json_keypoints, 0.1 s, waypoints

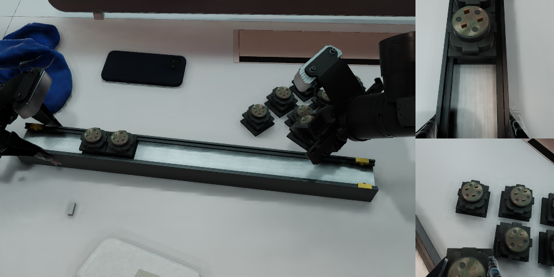R 482 -157 78, 47 51 -72, 74 -67 0, 33. L 472 248 39, -8 -70 -71, -99 11 1, 54. Camera 80 -13 593, 58 1 -81, 2 -100 0
{"right": {"points": [425.9, -218.4, 164.6, 462.4, -139.2, 78.1, 501.4, -174.6, 78.2]}, "left": {"points": [482.0, 332.6, 123.2, 435.3, 252.0, 38.9, 508.8, 244.2, 38.1]}}

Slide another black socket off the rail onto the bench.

{"right": {"points": [437.8, -169.9, 125.5, 491.5, -102.7, 39.8, 514.9, -131.9, 39.7]}, "left": {"points": [482.3, 332.6, 123.3, 455.7, 250.2, 38.6, 488.2, 246.8, 38.1]}}
